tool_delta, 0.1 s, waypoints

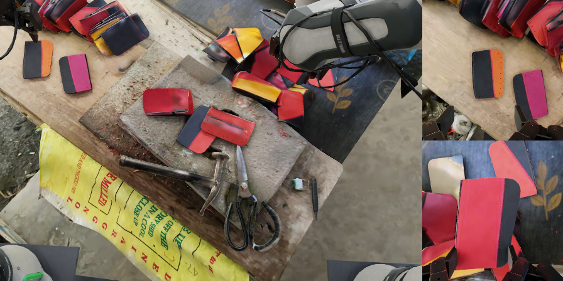R 220 777 478, 2 100 -3, 84 -4 -55, 67. L -416 752 536, 0 100 -1, 100 1 7, 82. Camera 876, 3 93 37, 100 -4 0

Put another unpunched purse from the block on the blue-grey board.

R537524495503492498480 L500500500499500500501
